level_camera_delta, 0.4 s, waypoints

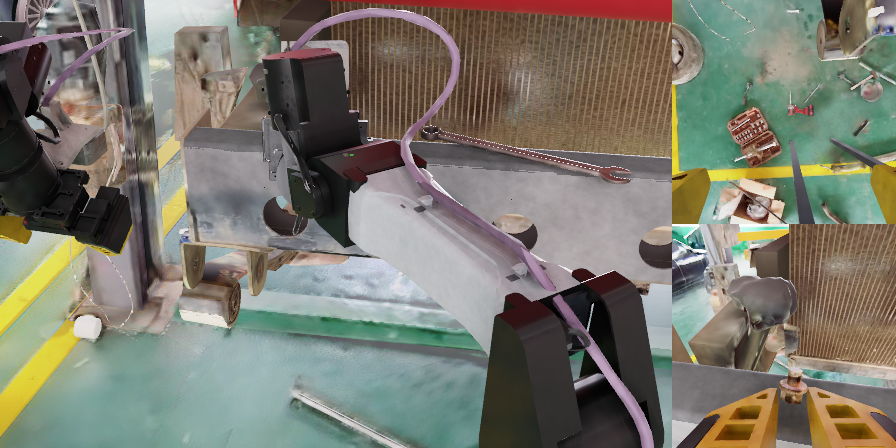R -14 361 839, 4 21 98, 100 -3 -3, 17. L -277 457 791, 13 89 43, 96 -1 -27, 94. Camera 2178, 0 49 87, 100 0 0

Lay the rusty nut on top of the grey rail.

R502500505500501502494 L500500500500500500501
